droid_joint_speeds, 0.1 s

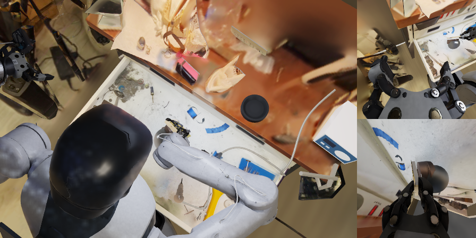R joints 0 -67 -26 -112 145 -25 -61, 355 -16 103, 40 14 -91, -91 21 -37, 10. L joints 121 -64 -163 -129 -3 -40 -80, 258 443 355, 76 -33 -56, -39 -92 1, 121. Camera 37 -237 1659, 23 16 -96, 58 -81 0

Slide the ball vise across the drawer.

[0.04, -0.39, -0.39, -0.28, -0.69, -0.90, -0.39, 1.00, 0.00, 0.00, 0.00, 0.00, 0.00, 0.00, 0.00, 0.00]
